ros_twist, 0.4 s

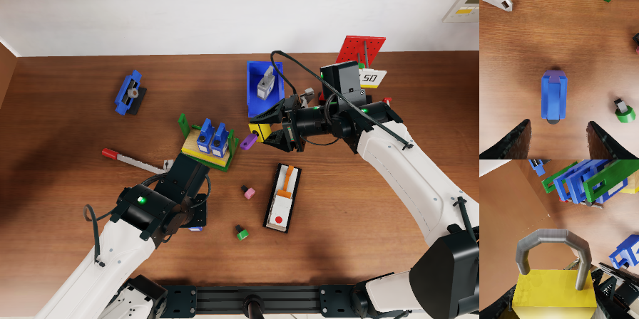R 349 -4 237, 10 90 -43, -53 -32 -78, 44. L 196 154 137, 23 -4 -97, 1 -100 4, 43. Camera 56 36 790, 37 1 -93, -1 -100 -1

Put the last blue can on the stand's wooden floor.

right_twist: {linear: {x: 0.000, y: 0.000, z: 0.000}, angular: {x: 0.00, y: 0.00, z: 0.00}}
right_gripper: {position: 0.030}
left_twist: {linear: {x: -0.001, y: -0.001, z: 0.002}, angular: {x: -0.01, y: -0.01, z: -0.02}}
left_gripper: {position: 0.042}
